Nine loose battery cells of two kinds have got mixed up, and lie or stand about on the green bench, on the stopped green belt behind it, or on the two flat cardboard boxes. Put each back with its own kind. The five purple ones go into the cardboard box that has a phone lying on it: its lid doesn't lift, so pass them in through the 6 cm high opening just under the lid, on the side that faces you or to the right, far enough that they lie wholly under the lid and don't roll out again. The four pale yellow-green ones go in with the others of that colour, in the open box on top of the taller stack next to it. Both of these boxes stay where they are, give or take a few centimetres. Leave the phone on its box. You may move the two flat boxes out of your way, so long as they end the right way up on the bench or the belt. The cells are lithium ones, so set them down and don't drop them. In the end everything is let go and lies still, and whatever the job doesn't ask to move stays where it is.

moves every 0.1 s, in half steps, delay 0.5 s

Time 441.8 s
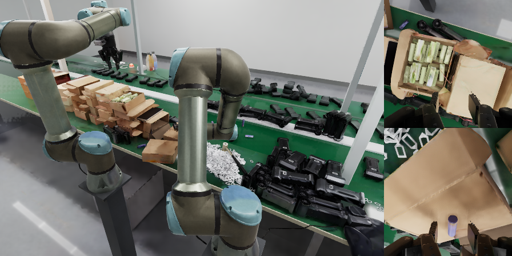C530 R481668531467571563411500454045 L389590564503600508404501527044

R498498499500500500478
R498498499500500500488
R500500500500500500488
R500500500500500500488
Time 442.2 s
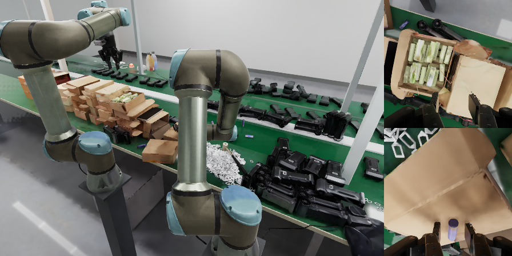C530 R481669531467571563411500454018 L389590564503600508404501527044

R500478500
R500456500
R490440496503492502490
R480442495507486504490
R456460484513468510490
R439478477517456515490
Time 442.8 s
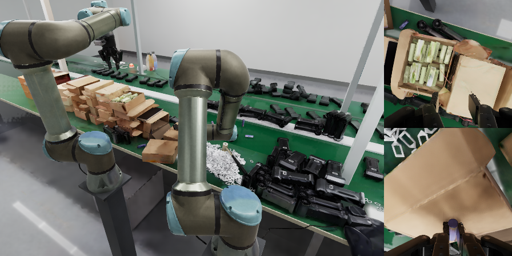C530 R481668531467571562411500454013 L389590564503600508404501527044

R425494470521444520490
R421498468522442521490
R436500474517452518490
R452498482513464513490
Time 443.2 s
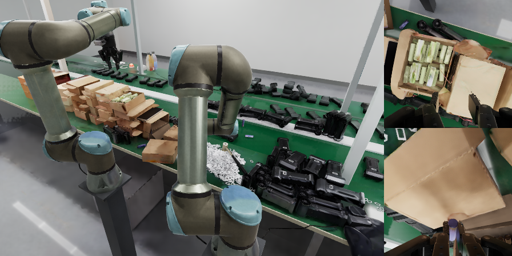C530 R477658530460568562416499446013 L389590564503600508404501527044

R478502494506482506490
R492502497503492502490
R503502502
hold
